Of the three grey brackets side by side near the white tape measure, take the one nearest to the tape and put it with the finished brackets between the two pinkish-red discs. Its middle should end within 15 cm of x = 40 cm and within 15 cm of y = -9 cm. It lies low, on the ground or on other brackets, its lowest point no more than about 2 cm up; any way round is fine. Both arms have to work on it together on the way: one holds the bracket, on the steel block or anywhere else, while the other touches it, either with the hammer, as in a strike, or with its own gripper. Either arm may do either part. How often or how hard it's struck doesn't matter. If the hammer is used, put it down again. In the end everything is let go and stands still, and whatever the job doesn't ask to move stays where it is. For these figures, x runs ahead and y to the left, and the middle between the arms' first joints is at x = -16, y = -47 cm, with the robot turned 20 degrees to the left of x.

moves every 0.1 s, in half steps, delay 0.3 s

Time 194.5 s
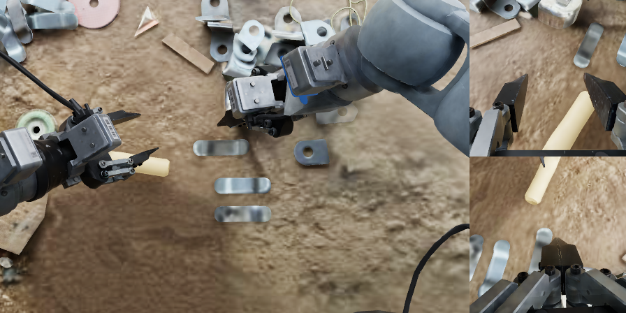C586 R494670274439577480469499595000e601579228 L472670270559574532549500413053e419583161

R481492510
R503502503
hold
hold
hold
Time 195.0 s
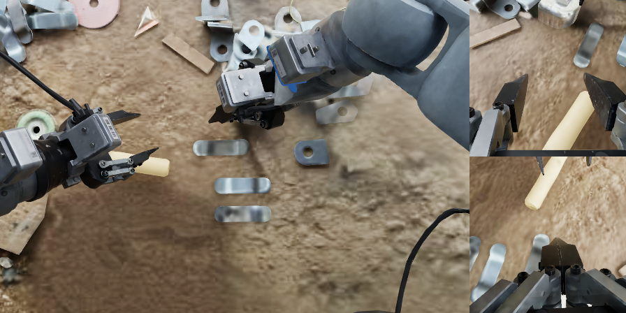C586 R493670275439576478466500594000e598579231 L472670270559574532548500413053e419583161

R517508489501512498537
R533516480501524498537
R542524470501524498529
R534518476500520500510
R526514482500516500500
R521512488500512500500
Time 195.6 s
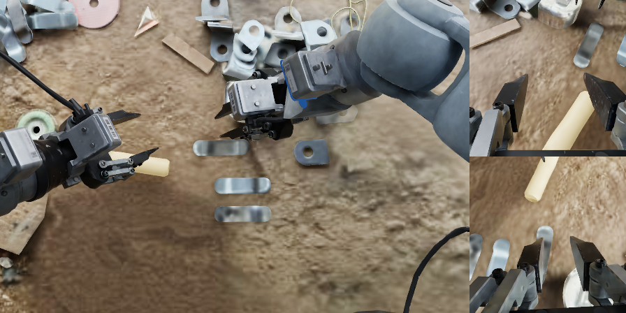C586 R496672273438577483474500596027e602579227 L472670270559574532548500413053e419583161

R515510493500510500500
R512512496500510500500
R510512495500510500500
R508512494501510498500
R506510494500508500500
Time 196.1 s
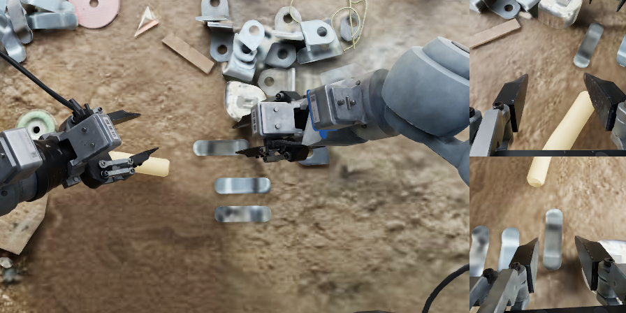C586 R502676269437577492487499599036e608578217 L472670270559574532548500413053e419583161

R506510494500508500500
R507508498500506500500
R503504497
hold
hold
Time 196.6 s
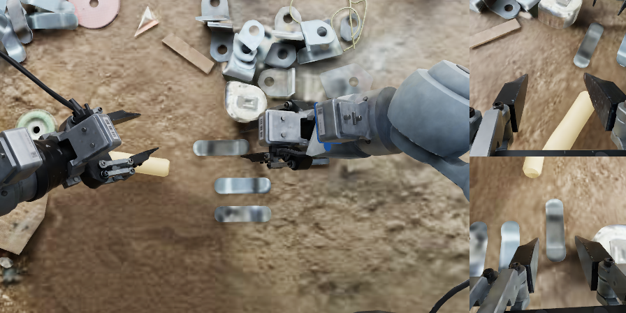C586 R505679268437577497494499600036e609579213 L472670270559574532548500413053e419583161

hold
R489522502
R478544503
R483552500500502500500
R496552501
R503538499
R502524501
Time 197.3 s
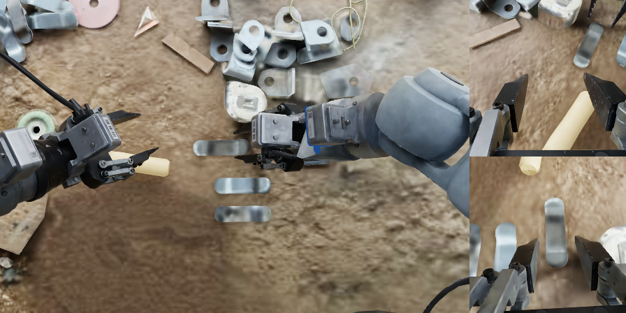C586 R502683268436577497495499600036e606581213 L472670270559574532548500413053e419583161

R501510503500500500464
R500504500500500500464
R500500500500500500475
R500500500500500500477
R500500500500500500477
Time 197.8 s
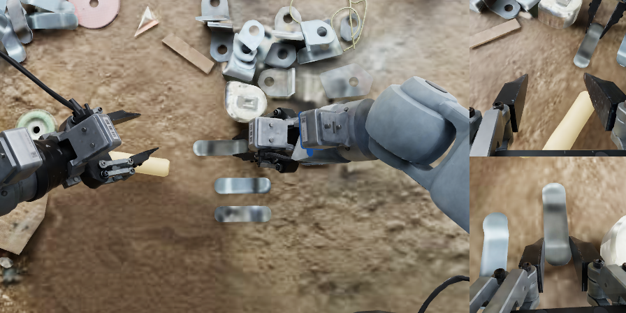C586 R502691268436577498496499600024e602583214 L472670270559574532548500413053e419583161

R500500500500500500477
R500474500500496500490
R498448499500494500490
R490422505500478500490
R482410509500464500490
R465424534504464501490
R452448540504466501490
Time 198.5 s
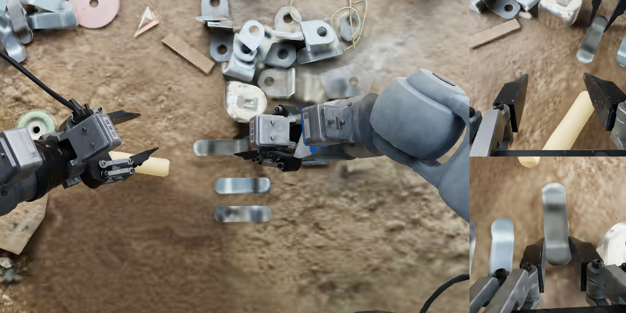C586 R502687268437577497494500600024e604582214 L472670270559574532548500413053e419583161

R460472530502474501490
R461486533500478500490
R465498528499478497490
R463498532501480498490
R474500527501484498490
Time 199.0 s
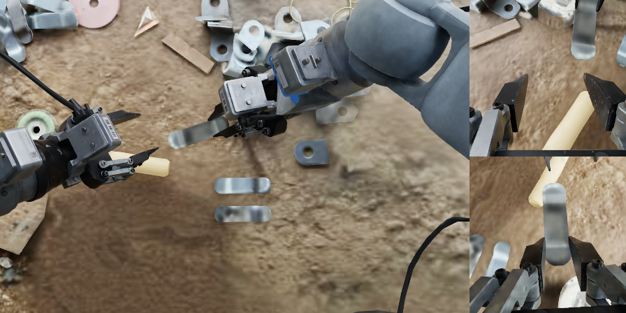C586 R494671273439577479466499594024e599579230 L472670270559574532548500413053e419583161

R486502516500492500490
R487502502
R488502492
R482498490
R484498490
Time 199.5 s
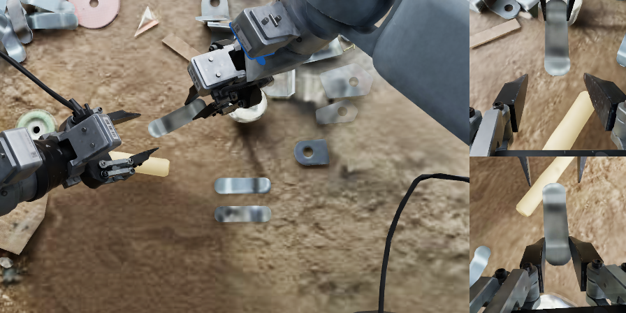C586 R486670278444577470453499588024e587580241 L472670270559574532548500413053e419583161

R486498491
R486498491
R486498491
R490498492
R496500494
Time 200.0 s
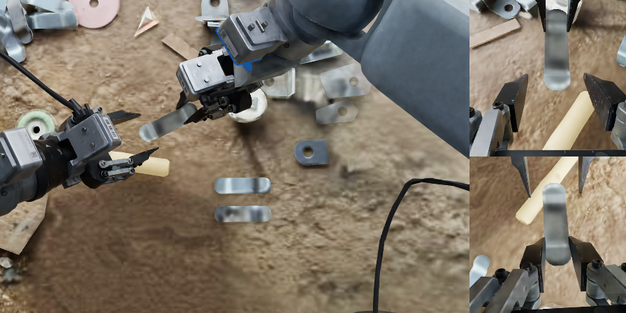C586 R482670277444577470453500588024e585580240 L472670270559574532548500413053e419583161

hold
hold
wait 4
L502502501500500500477
L504504499500500500477
L504502499500500500460
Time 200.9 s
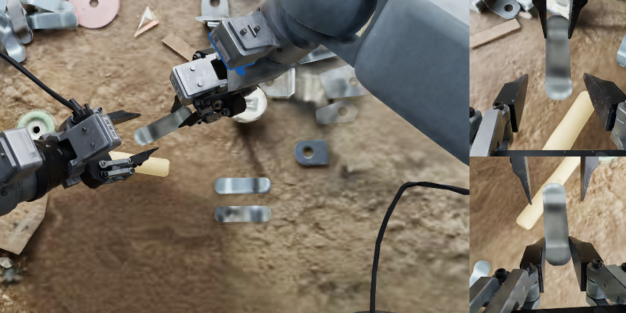C586 R481670275444577470452500588024e585581240 L472670270559574532548500413053e419583161

L504502499501500498465
L502500501502500501476
L500500500500500500477
L500500500500500500477
R501500498500500500515
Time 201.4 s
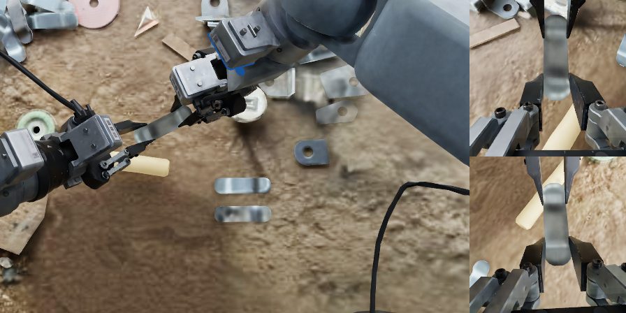C586 R481670276444577470453499588024e585581240 L473671270559574532548500412024e419583162

R500500500500500500515
R500500500500500500514
R501500503500500500505
hold
hold
hold
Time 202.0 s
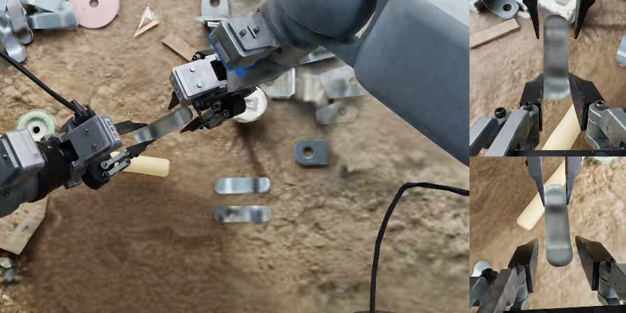C586 R481670275444577470452500588037e585581240 L473671270559574532548500412024e419583161

hold
R521480507500500500505 L476500507500488500490
R542460513500500500505 L453500513500476500490
R549458517501500498507 L432502518500472500490
R540464512500500500505 L430500524500474500490
R533466509 L431502528500472500490
R536468511502500501506 L432506529500472500490
R535468510502500501505 L434508530498472499490
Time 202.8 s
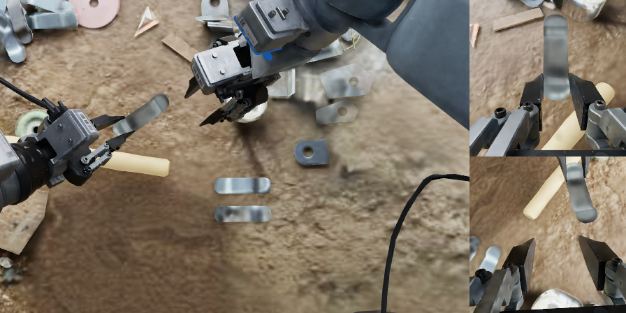C586 R488664278444577470452500588044e591578240 L463670273553574541561500421024e419583158

R535468510 L436508530498474499490
R529472508500500500505e534474512 L435512532500474500490
R525476507500500500505e529474513 L434514536500472500490
R523482508 L436516537498472499490
R512490502 L437522535498472499490
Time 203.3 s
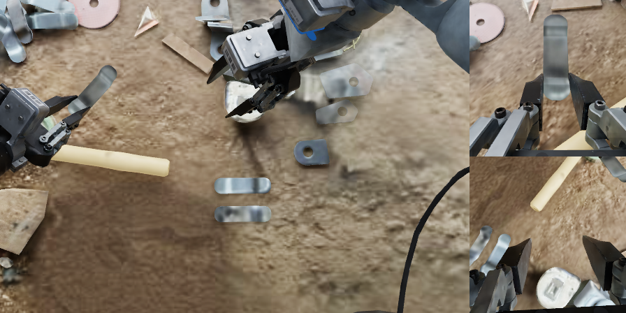C586 R496656280444577470452499588051e598575240 L448671281543574551576500435024e420584157

R504494501 L439530534500472500490
L445534529500474500490
Re507488509 L466522518500486500490
Re509486512 L479526512500484500490
L484532509500480500490
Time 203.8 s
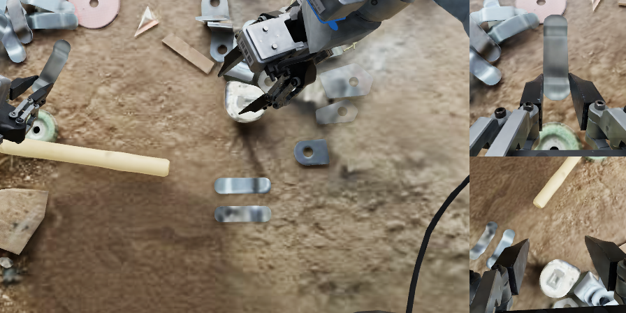C586 R500653281444577470452499588055e603571242 L431677290528574561591500458024e425587162

L494536504499480497490
L489532500499484497490
L494520500499490497490
L496518499
L497514501
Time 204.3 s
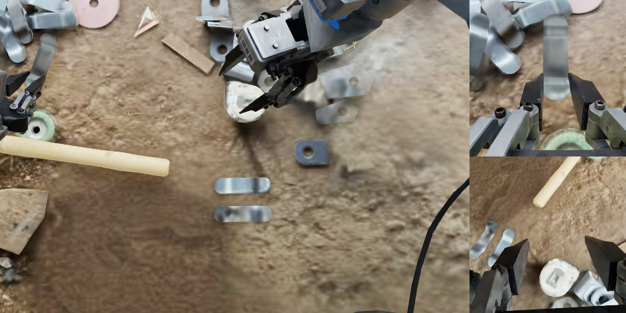C586 R500652281444577470452499588055e604569243 L426684294518574565596501472024e431589165

Re505488510 L498516499
Re505488510 L500514500
L502516501
L502514501
L502508501
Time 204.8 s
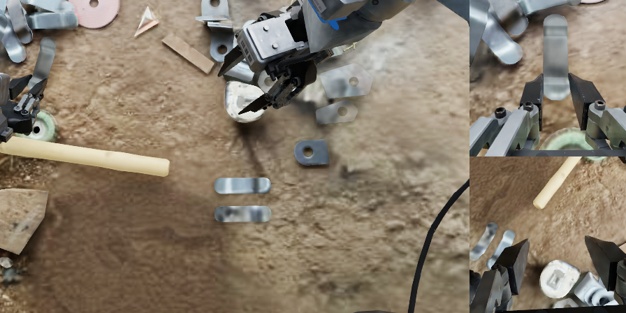C586 R500652281444577470452499588055e604569244 L425689293517574565597499476024e432589167

Le491496501
Le489496500
hold
hold
L499500502500500500514
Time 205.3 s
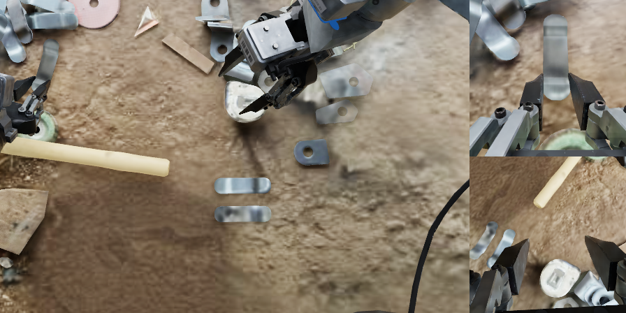C586 R500652281444577470452499588055e605568244 L425691293517574565597499476024e432589169

L499500502500500500513
L500500500500500500512
hold
hold
hold
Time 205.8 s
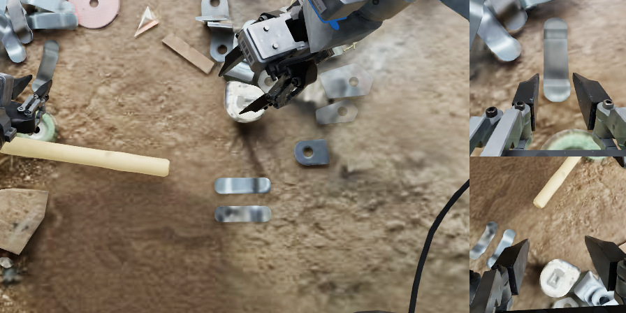C586 R500652281444577470452499588055e605568244 L425691294517574565597500476032e432589169

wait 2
L499476496
L498450493
L495420483502500501510
L494404475502500501510
L493400461502500501517
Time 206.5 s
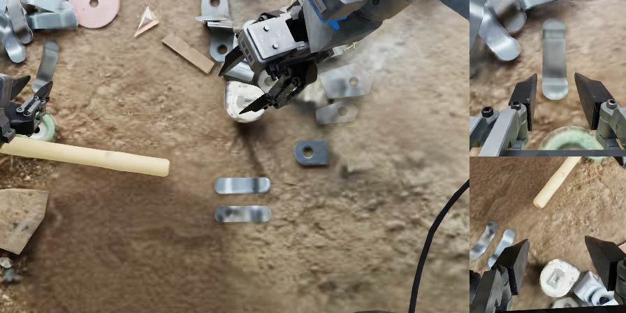C586 R500652281444577470452499588055e605568244 L425688293517575564597499476036e431589166

L491400459504502499512
L495438473503502499507
L498476493
L504496501
hold
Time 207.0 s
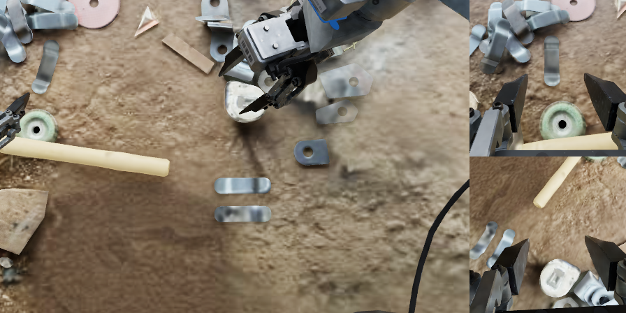C586 R500652281444577470452499588055e605568244 L423667284516574565597500476054e426586151

hold
hold
hold
hold
hold
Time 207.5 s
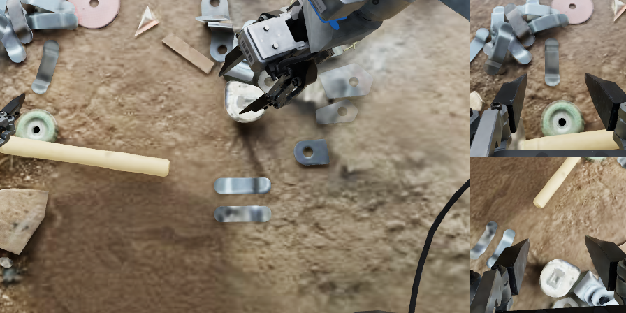C586 R500652281444577470452499588055e605568244 L423666284517574565597500475055e425585149

hold
hold
hold
hold
hold
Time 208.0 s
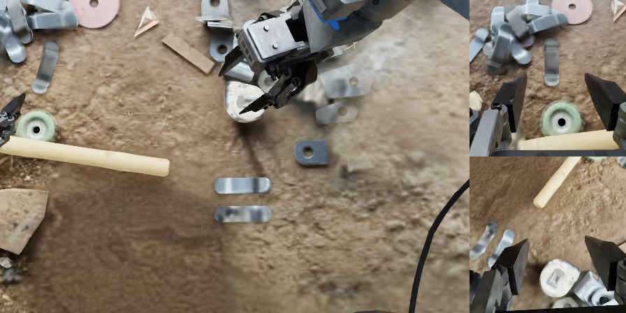C586 R500652281444577470452499588055e605568244 L423666284517574565597500475055e425585149

hold
hold
hold
hold
hold
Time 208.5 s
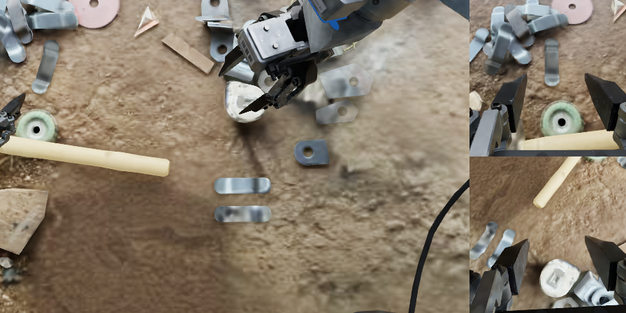C586 R500652281444577470452499588055e605568244 L423666284517574565597499475055e425585149

done
